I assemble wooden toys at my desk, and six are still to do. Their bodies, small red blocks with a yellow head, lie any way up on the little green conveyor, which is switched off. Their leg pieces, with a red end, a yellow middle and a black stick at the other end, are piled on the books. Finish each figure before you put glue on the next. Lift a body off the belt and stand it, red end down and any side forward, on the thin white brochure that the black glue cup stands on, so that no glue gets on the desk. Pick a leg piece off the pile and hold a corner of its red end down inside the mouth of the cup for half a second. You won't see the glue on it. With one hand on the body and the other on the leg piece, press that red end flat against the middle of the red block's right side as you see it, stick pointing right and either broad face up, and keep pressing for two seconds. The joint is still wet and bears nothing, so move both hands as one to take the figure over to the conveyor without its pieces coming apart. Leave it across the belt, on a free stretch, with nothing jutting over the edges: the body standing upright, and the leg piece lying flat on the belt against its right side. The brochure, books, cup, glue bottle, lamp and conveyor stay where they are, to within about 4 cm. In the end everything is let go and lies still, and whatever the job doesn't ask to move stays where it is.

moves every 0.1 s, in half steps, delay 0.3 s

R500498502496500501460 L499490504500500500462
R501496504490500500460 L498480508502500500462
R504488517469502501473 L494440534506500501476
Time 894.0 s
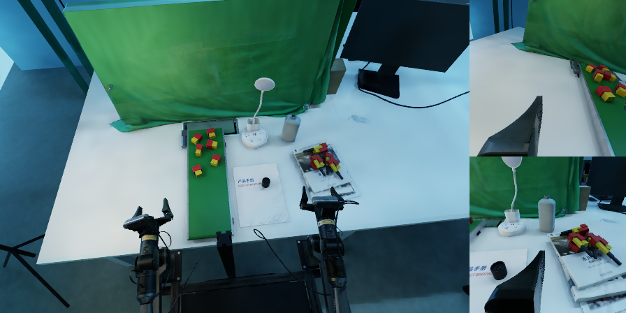C558 R576715350504520598600498497100 L418720338485521596596478520100

R506480528451504501492 L491402557512500501495
R515480549432504494500 L494374593519504498500
R524486563423502488500 L501368617522506495500
R544504576417490478500 L521388638520510486500
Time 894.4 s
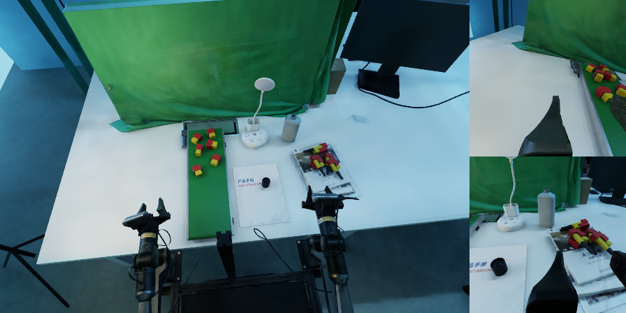C558 R576715351504530595600498496059 L418717340485523596596479520063

R561518582416480472500 L540408651519514480500
R583536585423458478500 L561454652507506477500
R599546587429444485500 L571490650499498477500
R616558583449430500500 L581544628482488488500
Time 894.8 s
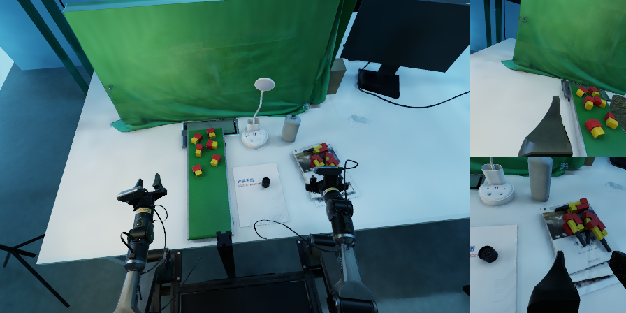C558 R583713364508572569599487501058 L420697362492515599595472512063

R621562578464424512500 L588582607470482495500
R609560559485434519500 L589614566459478509500
R594554545497444522500 L590630538453478516500
R556536524502464517500 L584638501448480527500
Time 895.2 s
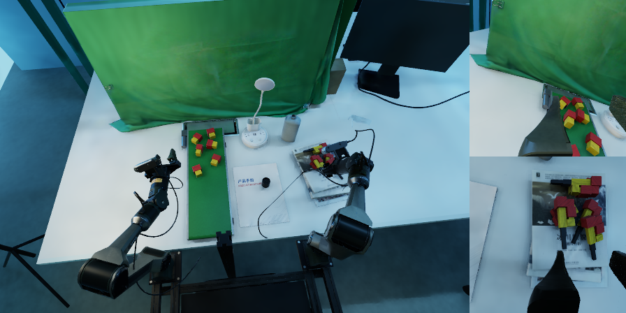C558 R599722376497590543594488532058 L432700383494521597592463514063

R526518512504478511500 L579642480447482533500
R505504503503490507500 L558614471458486531500
R500498502501494504500 L540588470467488527500
L519546480482492516500
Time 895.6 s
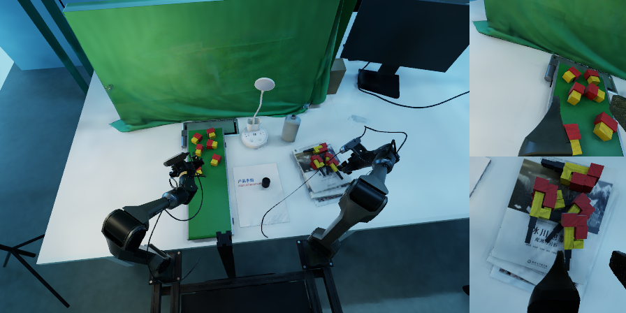C558 R614731384477591536582498557058 L448721389481545587592478531063

L509520490492496508500
L503504497
hold
hold
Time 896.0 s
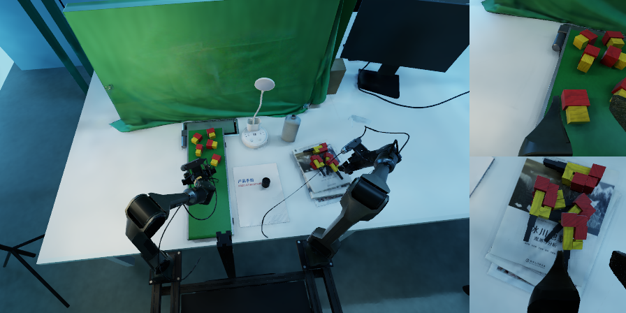C558 R615731384475590535581499559058 L454735384470557577592496538063

hold
hold
hold
hold
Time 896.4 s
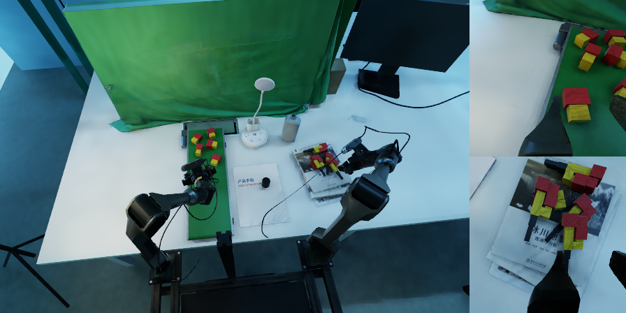C558 R615731384474590535580500559058 L454735384470557576592497539063

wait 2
R496502501498500501490 L499506504500500502491
R496506501497500503490 L498514508498498501491
R493522503497500503495 L496534518496498501495
R490536506 L490550526494496501500
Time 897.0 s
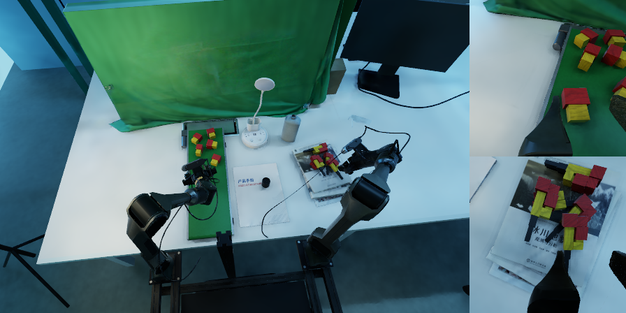C558 R615731384474590535580500560056 L455735384469557576592497539061

R489554510 L489554528492496498500
R489570514 L494552527493498496500
R490570516 L500534518
R490562514 L504518511
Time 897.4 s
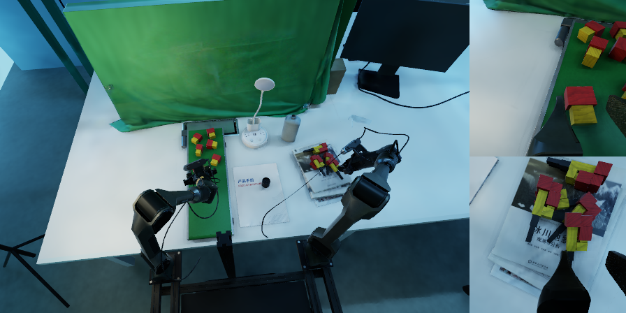C558 R614734384471590534580503560049 L453741386466558574591501540055

R494538509 L504506507
R495522505 L503502505
R497510503 L501502504501500496493
R497506503 L501502504501500496493
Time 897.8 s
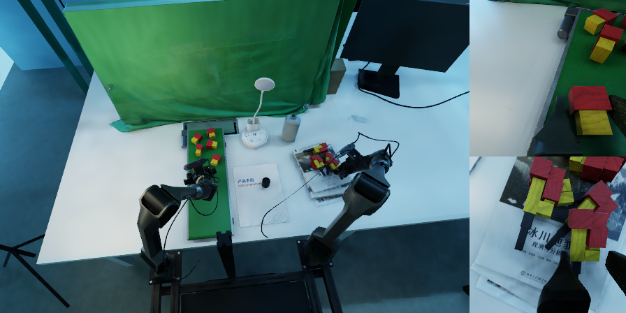C558 R613744386472590534581503559049 L453746389466560572591503541055

R496506501 L501502502
R496506501
R496504501
hold
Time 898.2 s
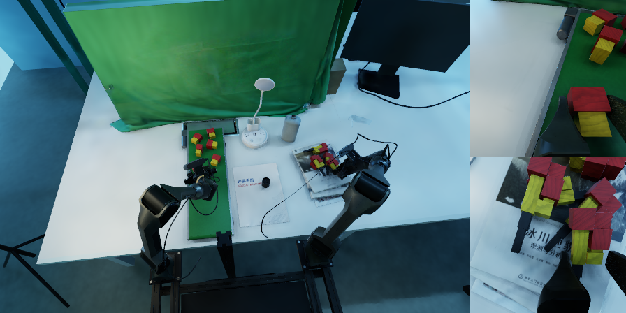C558 R613745386472590534581503559049 L453746389466560572591501541049

R500502500500500500492
R500500500500500500492
hold
hold
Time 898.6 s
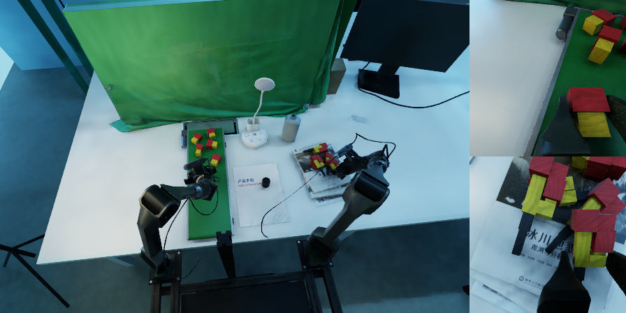C558 R612746386472590534580502559047 L453746389467561572591501541049

hold
hold
L500500500500500500460
L500500500500500500460
L500502500500500500464
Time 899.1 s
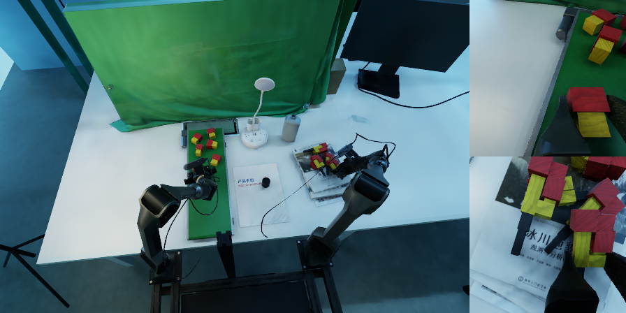C558 R612746386472590534580502559042 L453746389467561572591501541049

L500502500500500500464
L500500500500500500464
R500500500500500500460
R500500500500500500460
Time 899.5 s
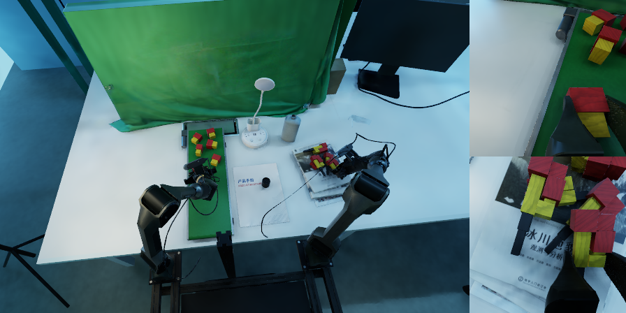C558 R612746386472590534580502559042 L453746389467561572591500541038

R500500500500500500470
R500500500500500500470
R500500500500500500470
hold
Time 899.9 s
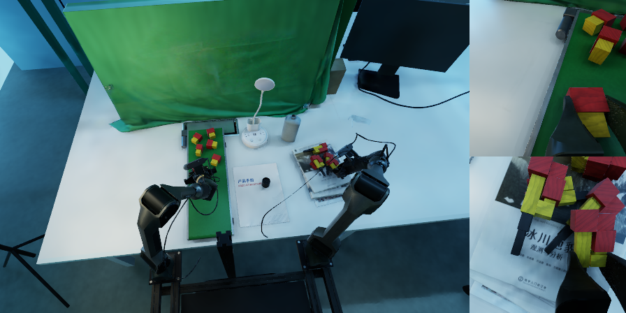C558 R612746386472590534580502559031 L453746389467561572591500541038

hold
L502472500
L504446501503502497490
R500474500 L533428508512504474490
R500450500 L564418515522504450490
R498416501500498498490 L614432513521504410490
R498392501501496494490 L650444507517506383490
R474408514506474475490 L674458486498504368490
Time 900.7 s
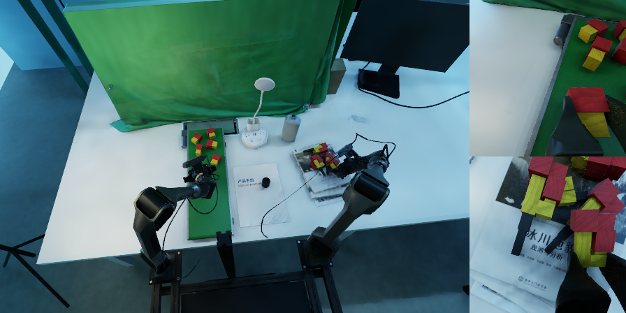C558 R612745386472590534580503559031 L455740390471561574591494541038

R452434528508454457490 L683464463481506364490
R418454542515428436490 L675476428456502372490
R399458552520410423490 L663484403436502380490
R383458552530398417490 L639500375415498400490
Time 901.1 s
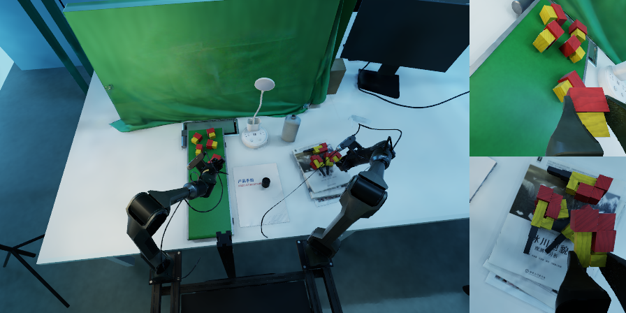C558 R610732388475591534576497565031 L477735390509563577571441540038

R372462544532394419490 L609502380418498419490
R417472528524428444490 L574506394428496448490
R408476517525426448490 L547520378415492468490
R387478510529414445490 L533536352396490477490
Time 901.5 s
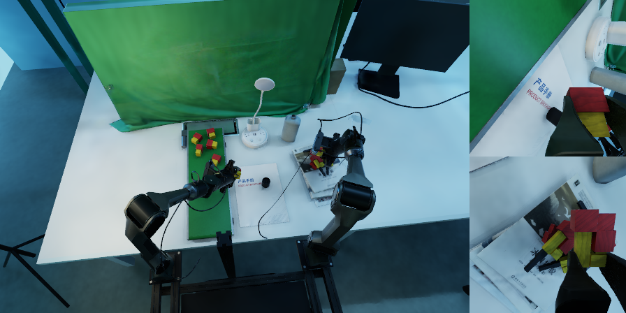C558 R587726396495593537518465592031 L503736373553568551522431569038

R353486496533396440490 L518546346394486487490
R341492485535388440490 L504550355402486497490
R344504465531390446490 L496562403436490503490
R347512453530392452490 L495570441462494505490
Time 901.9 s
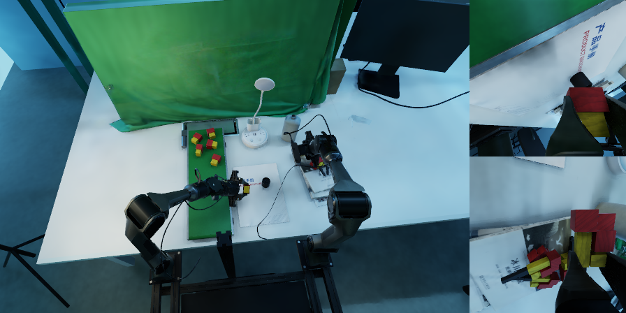C558 R571725397500589545471457585031 L509740357562575523509464593038

R367522444524402458490 L499556469483498502490
R387530440520412466490 L502536484492500500490
R426526456515440479490 L504522493
R457522475511462488490 L503516497
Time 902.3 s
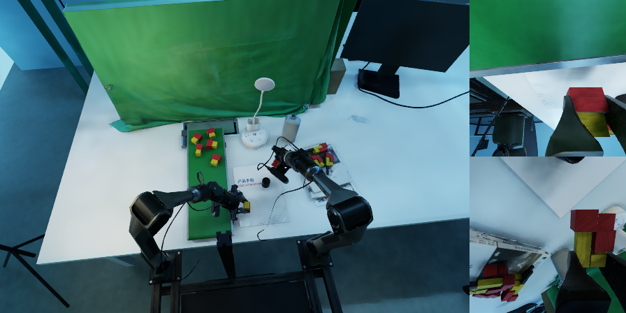C558 R545729390493583555417464543031 L509750342560580500503498600038

R479506493509482496490 L500510498
R489496504507490497490 L499506498
R493492504506496499490 L499504498
R495492505
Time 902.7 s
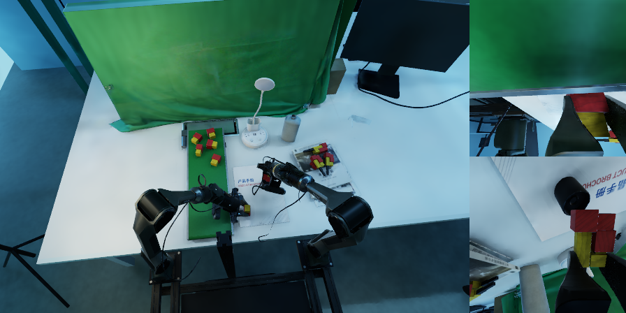C558 R534735382484582555404473512031 L509754341561579497504501600038

R497492505
R497492505
R497494505
R497494503
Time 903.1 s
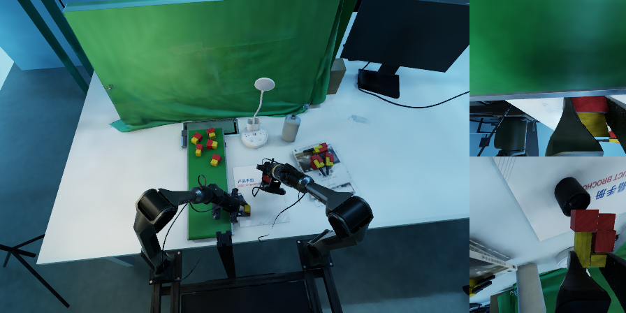C558 R533735382484581556404474510031 L509754341561579497504500600038

R500496502
hold
hold
R500500502499508504490
